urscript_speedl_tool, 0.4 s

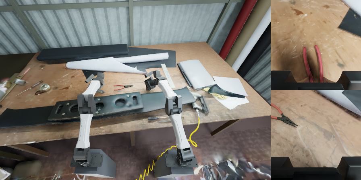R 123 849 712, -50 73 46, 73 8 67, 38. L -394 860 697, -68 66 33, 42 -2 91, 34. Camera 872, 0 77 63, 100 0 0

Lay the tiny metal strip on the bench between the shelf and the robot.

speedl(in_tool([-0.014, 0.000, 0.011, 0.01, -0.02, 0.01]), a=5) # right
rq_move(116) # right
speedl(in_tool([0.058, 0.001, -0.046, -0.06, 0.06, -0.08]), a=5) # left
rq_move(255) # left
